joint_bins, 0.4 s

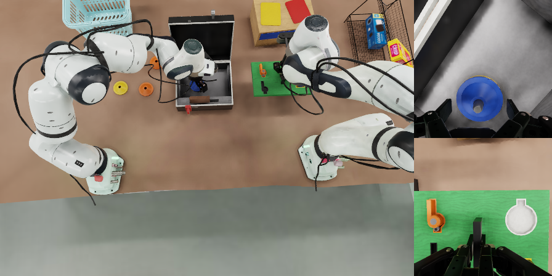R joints 13 -27 16 -157 9 132 23, 322 -348 192, 0 0 -100, -3 -100 0, 13. L joints -33 33 -20 -114 21 143 -12, 371 50 26, 1 2 -100, -81 -59 -1, 89. Camera -156 16 1217, 20 0 -98, -6 -100 -1

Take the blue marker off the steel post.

128 128 128 128 128 128 128 1 128 128 128 128 128 128 128 255
